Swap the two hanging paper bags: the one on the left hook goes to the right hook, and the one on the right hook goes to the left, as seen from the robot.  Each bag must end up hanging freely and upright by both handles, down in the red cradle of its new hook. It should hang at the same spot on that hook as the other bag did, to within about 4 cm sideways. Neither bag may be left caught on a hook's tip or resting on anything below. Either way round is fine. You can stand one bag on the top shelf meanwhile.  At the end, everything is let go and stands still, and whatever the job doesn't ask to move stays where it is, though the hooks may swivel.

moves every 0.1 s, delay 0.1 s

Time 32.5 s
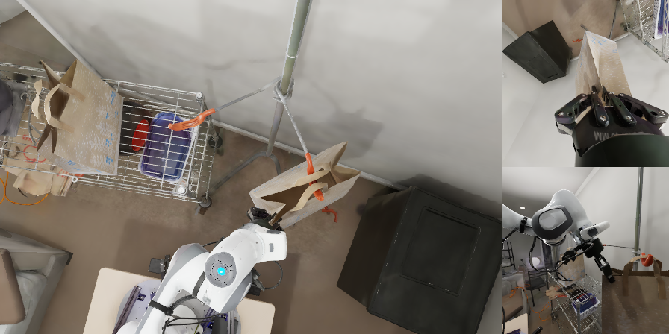C582 R517780252538587531432504573016e425716135

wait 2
R500491495496500499490
R501483491492500498490
R503476485489500497490
R507473481487500495490
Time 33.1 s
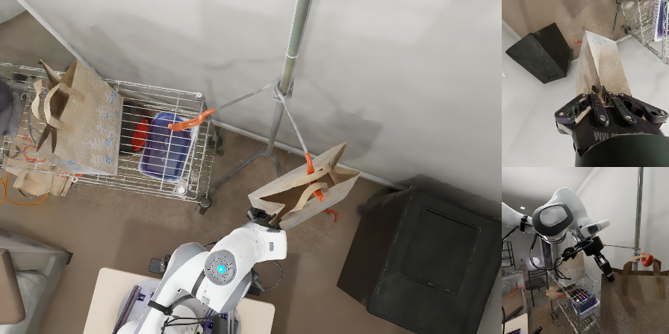C582 R517778251537589527431507572016e425716135

R510475475487501494490
R512478471487501494490
R513480467490501495490
R514481464492501496490
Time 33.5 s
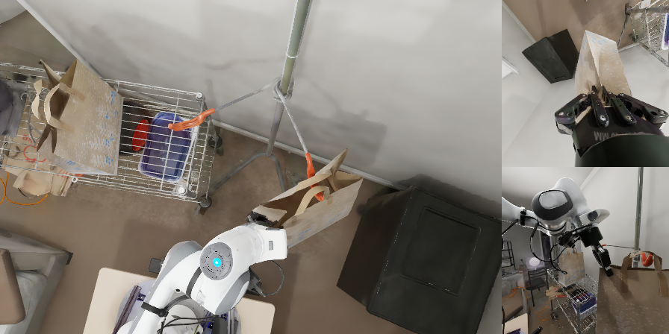C582 R518771245540590517431517570016e424716135

R514487458499501498490
R514491453506501499490
R510502448511501501490
R503512446515500502490
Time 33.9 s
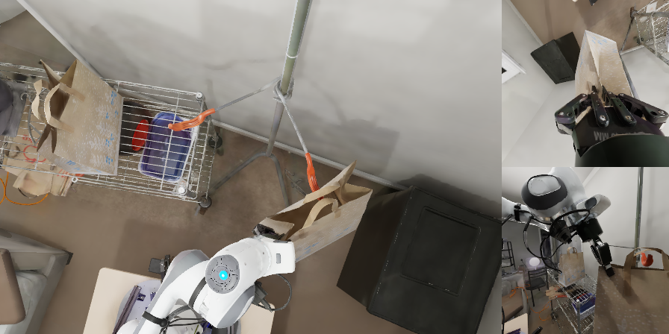C582 R523767236540590515432518571016e422717132

R498515458515499501490
R480517469511499500490
R465517478508499499490
R455518482505500498490
